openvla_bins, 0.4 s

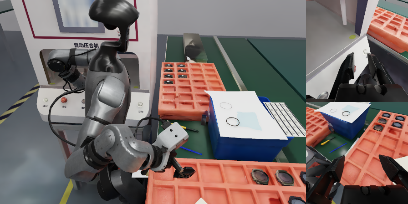R 76 150 543, 70 24 67, 49 52 -70, 80. L -149 -61 1049, 76 12 64, 58 33 -75, 30. Camera 606, 0 -83 -55

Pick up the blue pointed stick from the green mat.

128 128 128 128 128 128 255 163 131 116 131 155 137 96
